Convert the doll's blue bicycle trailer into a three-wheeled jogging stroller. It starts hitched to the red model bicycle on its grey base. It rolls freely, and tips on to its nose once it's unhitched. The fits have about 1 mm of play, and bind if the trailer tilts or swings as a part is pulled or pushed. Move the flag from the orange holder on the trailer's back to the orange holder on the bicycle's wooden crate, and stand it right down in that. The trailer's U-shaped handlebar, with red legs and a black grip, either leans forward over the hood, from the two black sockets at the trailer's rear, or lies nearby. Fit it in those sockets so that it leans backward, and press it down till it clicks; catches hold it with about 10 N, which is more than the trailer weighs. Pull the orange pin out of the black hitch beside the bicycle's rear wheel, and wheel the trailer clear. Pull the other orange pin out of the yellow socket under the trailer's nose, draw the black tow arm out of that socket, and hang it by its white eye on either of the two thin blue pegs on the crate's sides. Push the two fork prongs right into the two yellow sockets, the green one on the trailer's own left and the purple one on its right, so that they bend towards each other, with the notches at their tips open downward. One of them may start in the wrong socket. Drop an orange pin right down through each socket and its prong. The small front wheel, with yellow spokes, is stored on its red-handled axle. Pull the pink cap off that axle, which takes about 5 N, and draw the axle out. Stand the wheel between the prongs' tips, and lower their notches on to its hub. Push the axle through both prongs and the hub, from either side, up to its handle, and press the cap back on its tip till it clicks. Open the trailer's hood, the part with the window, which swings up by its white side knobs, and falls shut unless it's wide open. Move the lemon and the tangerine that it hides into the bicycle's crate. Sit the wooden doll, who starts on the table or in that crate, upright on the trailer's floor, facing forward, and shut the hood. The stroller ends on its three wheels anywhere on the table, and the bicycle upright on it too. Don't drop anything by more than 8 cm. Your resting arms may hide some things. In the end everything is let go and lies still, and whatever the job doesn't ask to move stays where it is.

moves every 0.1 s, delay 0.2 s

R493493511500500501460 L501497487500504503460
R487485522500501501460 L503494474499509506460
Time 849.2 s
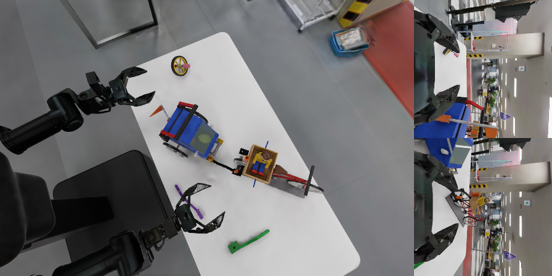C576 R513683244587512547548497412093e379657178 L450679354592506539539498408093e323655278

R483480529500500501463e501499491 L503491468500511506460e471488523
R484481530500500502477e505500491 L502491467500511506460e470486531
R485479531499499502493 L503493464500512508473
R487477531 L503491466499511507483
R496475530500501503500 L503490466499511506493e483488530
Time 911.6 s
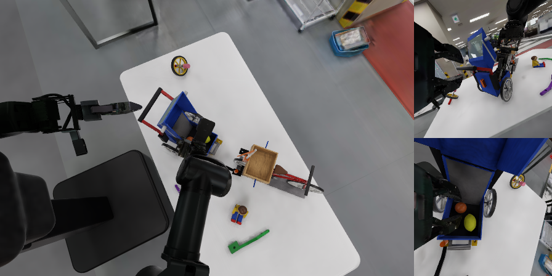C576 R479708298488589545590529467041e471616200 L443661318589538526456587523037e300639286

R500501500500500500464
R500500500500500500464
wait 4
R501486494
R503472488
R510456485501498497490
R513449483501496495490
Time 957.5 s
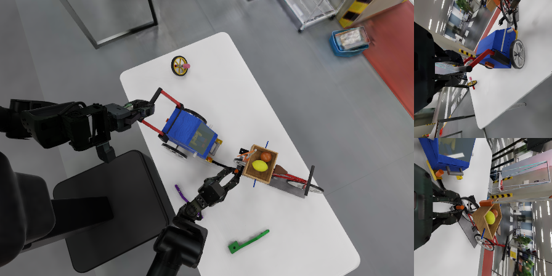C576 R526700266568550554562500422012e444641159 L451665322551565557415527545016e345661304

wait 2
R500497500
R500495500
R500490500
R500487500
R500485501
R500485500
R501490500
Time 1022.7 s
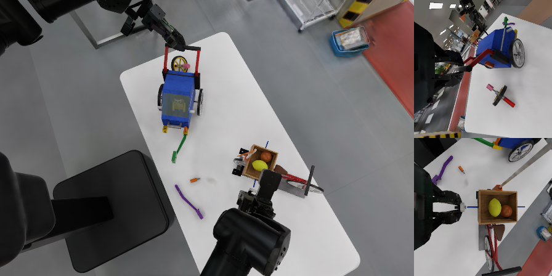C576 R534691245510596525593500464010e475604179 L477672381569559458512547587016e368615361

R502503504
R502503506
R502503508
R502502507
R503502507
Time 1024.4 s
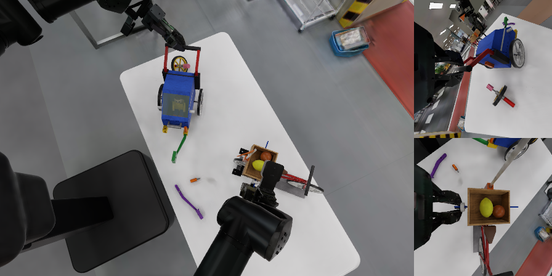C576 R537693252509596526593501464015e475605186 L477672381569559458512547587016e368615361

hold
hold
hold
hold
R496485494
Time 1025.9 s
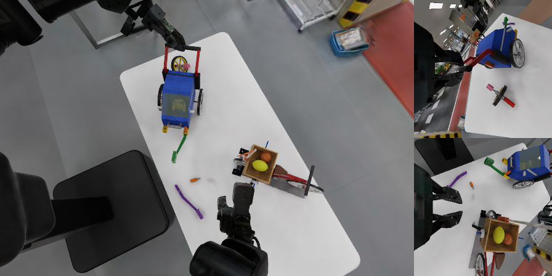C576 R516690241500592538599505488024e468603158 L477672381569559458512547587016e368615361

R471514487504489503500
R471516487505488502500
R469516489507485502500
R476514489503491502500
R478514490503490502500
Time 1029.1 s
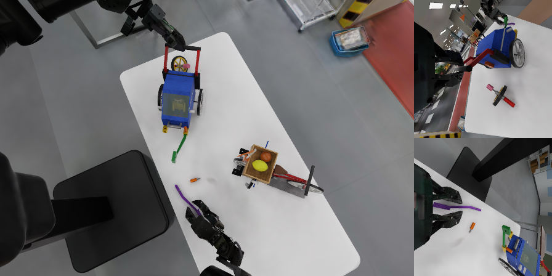C576 R480718235447570548567500575024e461625163 L477672381569559458512547587016e368615361

R496505501
R497506502
R495507503
R495506503
R495506503
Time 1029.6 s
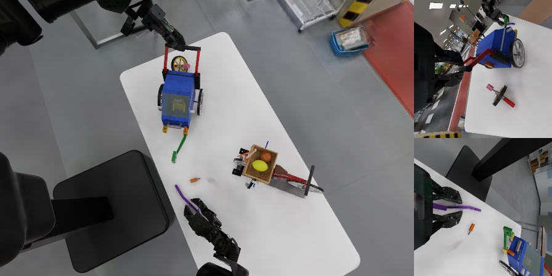C576 R478721236447570548567500574024e460626164 L477672381569559458512547587016e368615361

R497504502
R498502500
hold
hold
hold
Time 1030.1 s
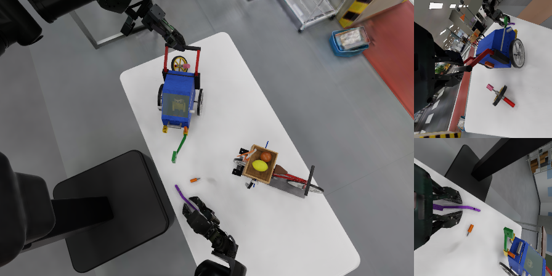C576 R476722237446570548567500575024e460627165 L477672381569559458512547587016e368615361

hold
R500501499499500500475
R500501500500500500475
R501500500500500500483
R501501500500500500491
R500501500500500500491
R500501500499500500491
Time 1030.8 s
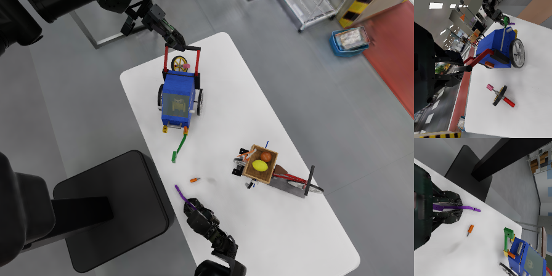C576 R476722237446570547566500575009e460627165 L477672381569559458512547587016e368615361

hold
hold
hold
hold
R500483500
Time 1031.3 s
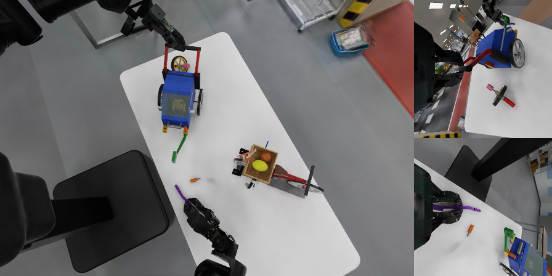C576 R476722237446570547567501575009e460627164 L477672381569559458512547587016e368615361

R500465500
R489465506500504499491
R475476512499507498491
R465482511499506500491
R465486514499507500491
R466489515498509500491
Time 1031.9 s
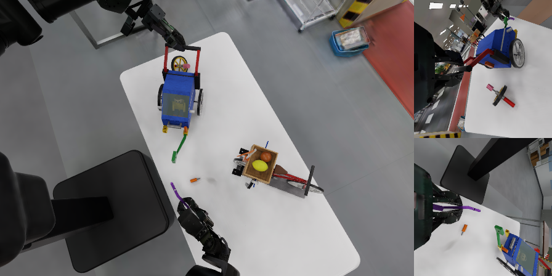C576 R470711239451572549573502569009e459618151 L477672381569559458512547587016e368615361

R462490516497509500491
R476493510499505500491
R479491515499506501491
R481492521497511500491
R474488526498510500491
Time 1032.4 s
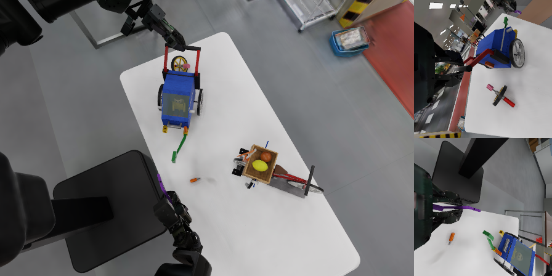C576 R457708246460575553582504557009e456613144 L477672381569559458512547587016e368615361

R479488528497510500491e500511507
R483488533497511499491e503517514
R485487533499510499491
R491488532498509500491
R499489535497511500491
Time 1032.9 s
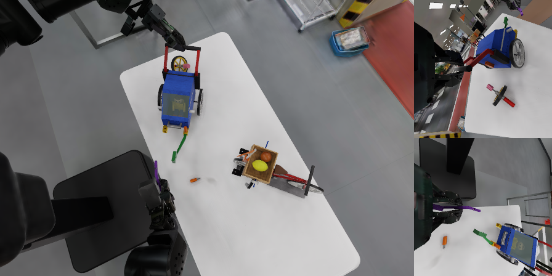C576 R449704259473579555593506537009e456617148 L477672381569559458512547587016e368615361

R502487539498511499491
R505489535499509499491
R506493528499507499491
R507496522499505499491
R504496519500504500491
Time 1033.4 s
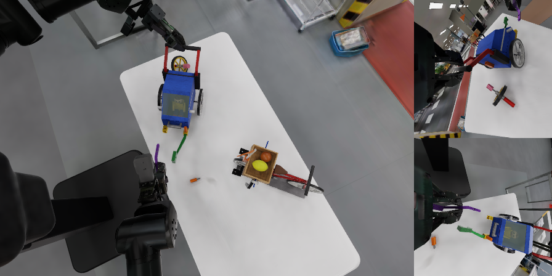C576 R449700275484582555598506519009e460626162 L477672381569559458512547587016e368615361

R504497515499504500491
R503498511
R502500509
R502503506
R501504506500501500491e497506505
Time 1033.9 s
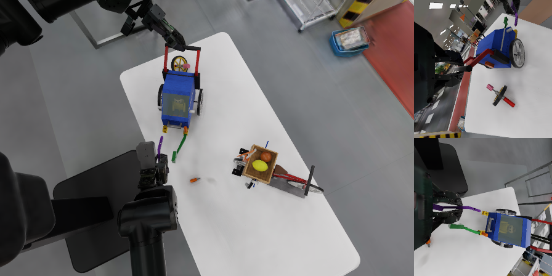C576 R450699282488583554599506513009e460630170 L477672381569559458512547587016e368615361

R501505506e497506505
R500505506
R500504504
R499501503
hold
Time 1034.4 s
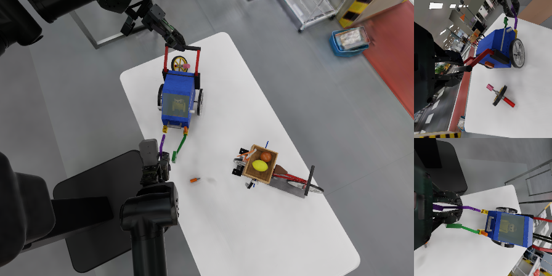C576 R451702284489583554599506511009e460632173 L477672381569559458512547587016e368615361

R499499502
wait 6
R501500502500500500505
R501500504
R502500506
R502500506
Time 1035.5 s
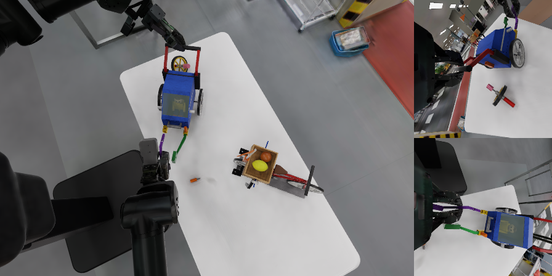C576 R451702285488583554599506511009e460632174 L477672381569559458512547587016e368615361

R502500505
R502501505
R502501506
R502501507
R502501507
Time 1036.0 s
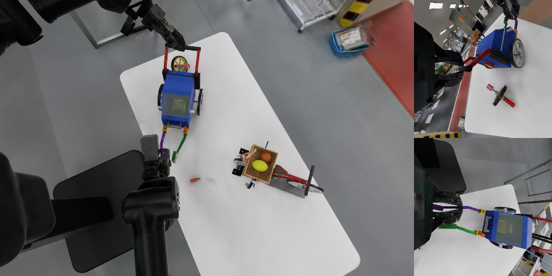C576 R452702288488583555599506511009e460633176 L477672381569559458512547587016e368615361

R502501507
R501501506
R501501506
R502501507
R501501506
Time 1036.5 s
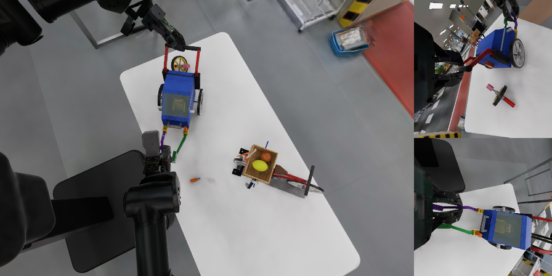C576 R452703291489583554599506511009e460633180 L477672381569559458512547587016e368615361

R501501506
R502501507
R502501506
R501501506
R501501507
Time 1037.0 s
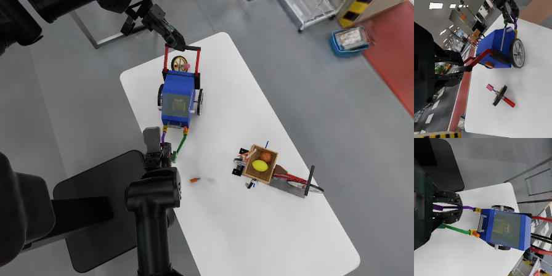C576 R453704294488583554599506511009e460634183 L477672381569559458512547587016e368615361

R502501506
R502501506
R502501507
R501501506
R501501506
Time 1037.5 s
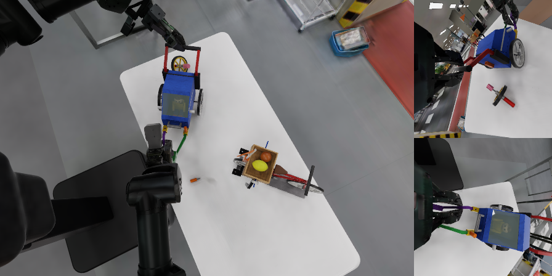C576 R453704298488583554599506511009e460634186 L477672381569559458512547587016e368615361

R502501507
R502500507
R502499505 L499501499
R502498503 L499502498
R501498502 L499503498
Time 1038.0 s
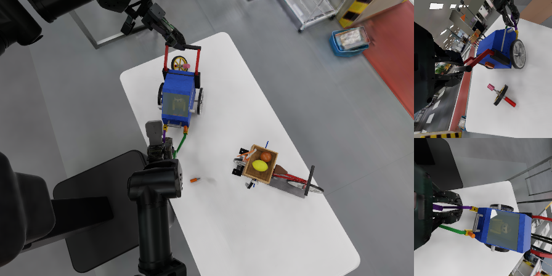C576 R453705300488583554599507511009e460634188 L477671381569559459513546588016e368615361

R501498502 L499503498
R501498502 L499503498
R501498502 L499503498
R501498502 L499503498
R501498502 L499503498
R501498502 L499503498
R501498502 L499503498
R500500500 L499503498
L499503498
L499503498
L499503498
L499503498
R500500500500500500519 L499503498
R500500500500500500519 L499503498
